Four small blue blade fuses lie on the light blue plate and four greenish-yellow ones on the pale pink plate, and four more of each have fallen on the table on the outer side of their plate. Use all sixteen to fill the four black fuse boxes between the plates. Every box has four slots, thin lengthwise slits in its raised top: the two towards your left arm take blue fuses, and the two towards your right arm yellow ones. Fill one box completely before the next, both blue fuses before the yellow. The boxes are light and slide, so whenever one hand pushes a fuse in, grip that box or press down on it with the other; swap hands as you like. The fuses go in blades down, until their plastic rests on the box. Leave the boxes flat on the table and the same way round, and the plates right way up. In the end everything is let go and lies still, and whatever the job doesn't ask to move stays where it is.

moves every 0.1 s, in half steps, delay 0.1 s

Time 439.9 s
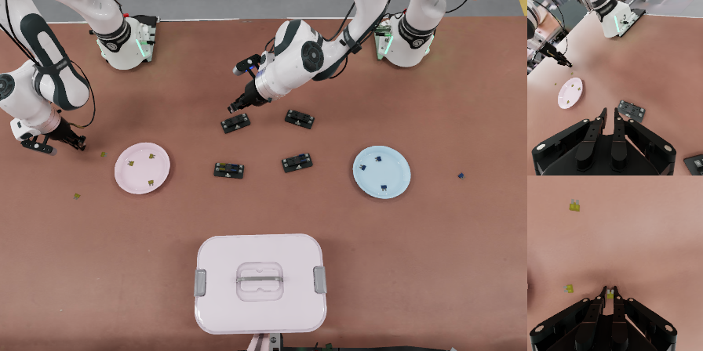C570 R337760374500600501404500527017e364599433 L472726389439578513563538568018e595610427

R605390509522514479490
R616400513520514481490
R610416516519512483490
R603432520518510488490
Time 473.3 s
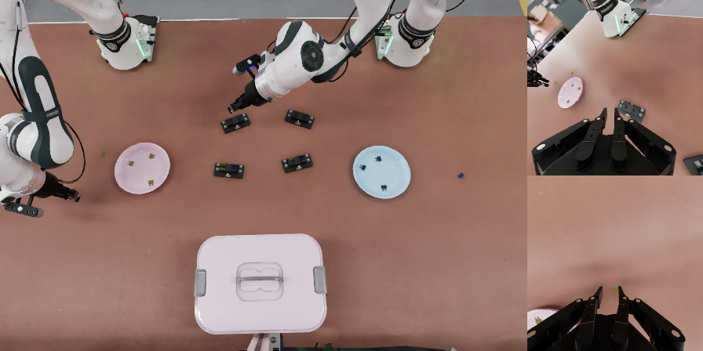C570 R343752325502600501404502526035e372613413 L472726389439579512562537569018e596611425

R485502526500526502500
R489498525500524500500
R494500526500524500500
R495502526500524500500
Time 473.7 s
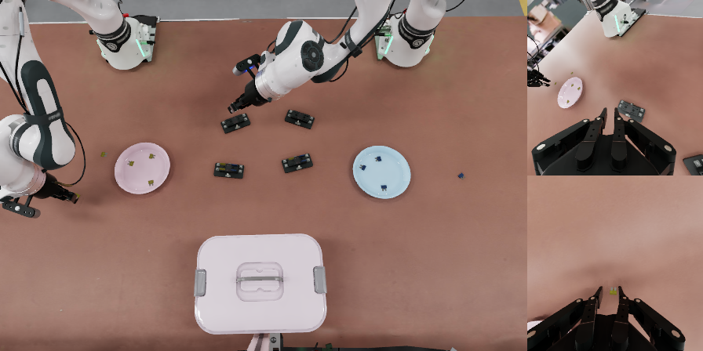C570 R341754325500600500406500533035e372614412 L472726390439579512562537569018e596610425

R500502527500524500500
R502498526500520500500
R504494526502516498500
R504490526501514496500
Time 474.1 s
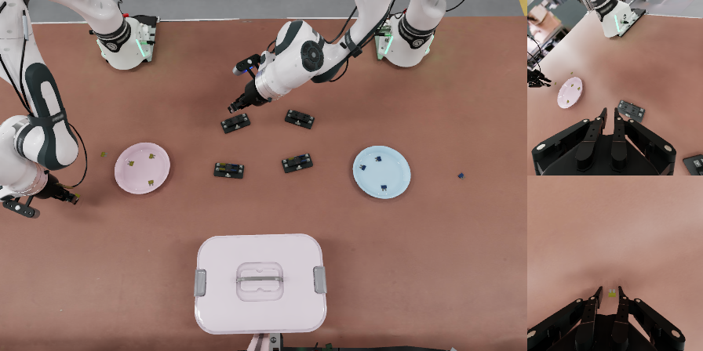C570 R340756325498600499407499537035e373615411 L472726390439579512562537569018e596610425

R502488526501512496500
R502488526501512496500
R502488526501512496500
R504488528501512496500
R504488528501512496500
R504488528501512496500
R504488528501512496500
R504488528501512496500
R506488525501510496500
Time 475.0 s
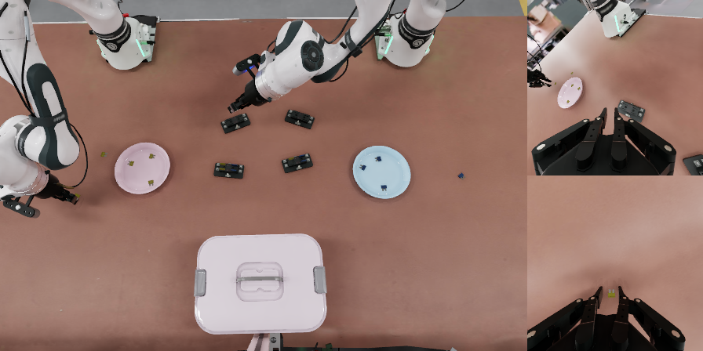C570 R340756325498600499408498539035e373615411 L472726390439579512562537569018e596610425

R507486521501508494500
R508486519501508494500
R508484519501508494500
R508484519501508494500
R508484519501508494500
R508484519501508494500
R508484519501508494500
R508486519501508494500
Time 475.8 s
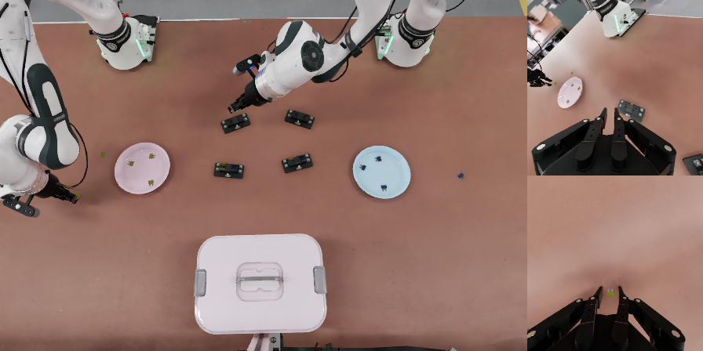C570 R339756326498600499408498540035e373615411 L472726389439579512562537569018e596610425

R510486516501506494500
R511486514
R510490510
R508492508
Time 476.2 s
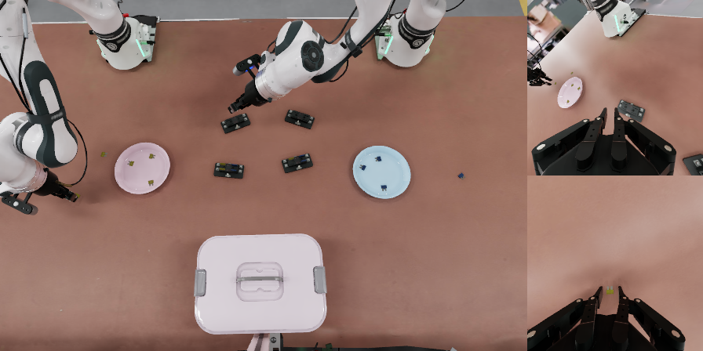C570 R339755327499600499409499542035e373614412 L472726389439579512562537569018e596610425

R508494506
R508494506
R508494506
R508494506
R508494506
R507492505
R507492505
R505494503
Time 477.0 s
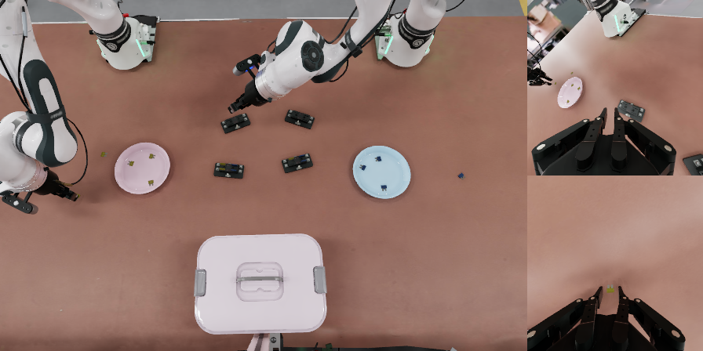C570 R340755328500600500409500542035e373613413 L472726389439579512562537569018e596610425

R503496503
R503498503
hold
hold
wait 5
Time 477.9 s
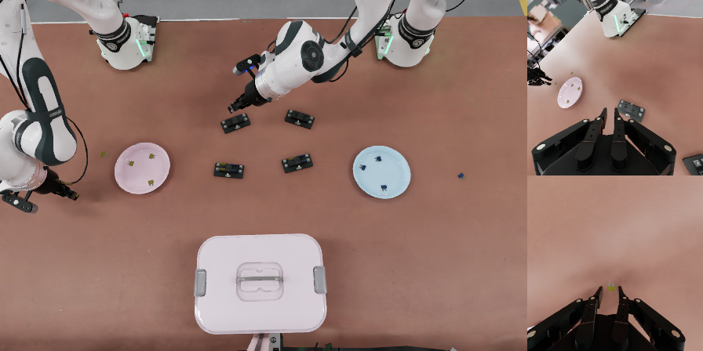C570 R341754328500600500410500543035e373613413 L472726389440579512562537569018e596610425

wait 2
R500512498500494500500
R500520498500490500500
R500528498500488502500
R501528496500488500500
R498530492498490502500
R493534489498490502500
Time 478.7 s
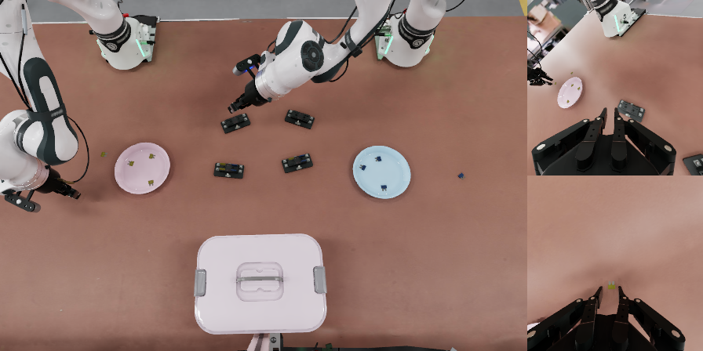C570 R342755330501600501409501541035e373613413 L472726389440579512562537569018e596610425

R491534488498492502500
R491536486498492502500
R491534486497494503500
R490530484496494501500
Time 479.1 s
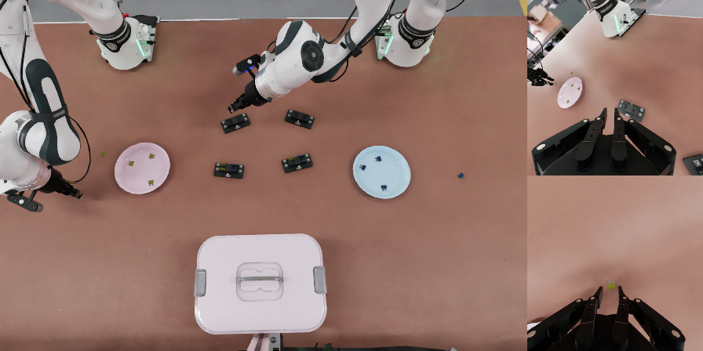C570 R342757330501600501408500540035e373613413 L472726389440579512562537569018e596610425

R490528484496494501500
R488528484498492500500
R488526484498492500500
R488528484498494500500
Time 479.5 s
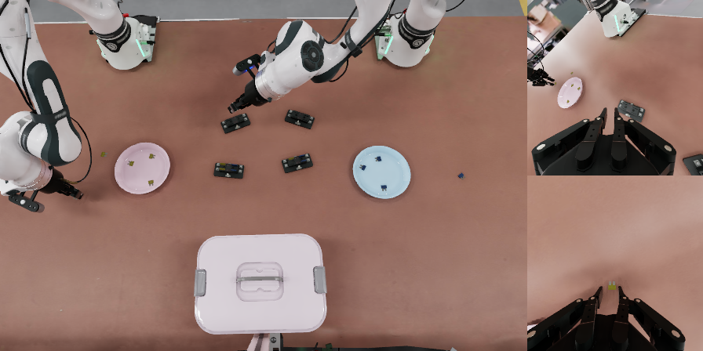C570 R342757330501600501408500540035e373614412 L472726389439579512562537569018e596610425

R488528484496494501500
R488528484497494503500
R488528484497494503500
R490528484498494502500
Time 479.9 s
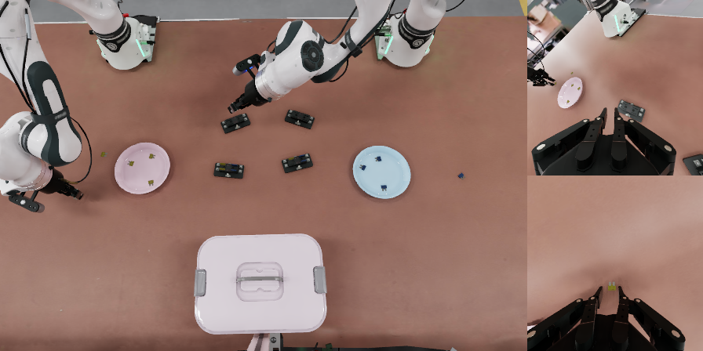C570 R342758330501600501408500540035e373614412 L472726389439579512562537569018e596610425

R491526486498494500500
R490526484498494500500
R490524484498494500500
R488524484498494500500
R488524484498494500500
R488524484498494500500
R490524484498494500500
R490524484498494500500
